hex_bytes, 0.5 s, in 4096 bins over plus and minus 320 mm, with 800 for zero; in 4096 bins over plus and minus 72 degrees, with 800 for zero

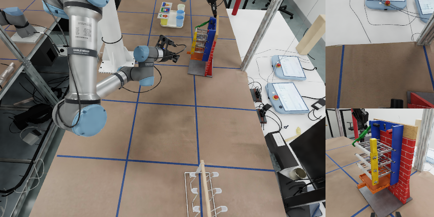R 88 696 885, 61 50 61, 70 0 -71, 32. L 396 671 1311, 39 92 -3, -12 2 -99, 3. Camera 972, 1 82 58, 100 -1 0

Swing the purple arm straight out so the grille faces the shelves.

800800800800800800A2B81B7FD89B7F67877D2FC1
